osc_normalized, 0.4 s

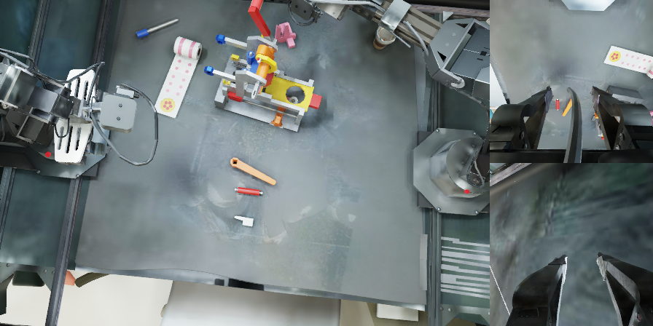R 389 -139 236, 63 -45 -63, 54 84 -7, 31. L -37 284 245, 1 -23 -97, 100 1 0, 48. Camera -196 22 919, 19 1 -98, 9 -100 1

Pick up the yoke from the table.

[-0.068, 0.089, -0.307, 0.305, 0.239, -0.210, -0.08, 0.000, 0.000, 0.000, 0.000, 0.000, 0.000, -0.62]
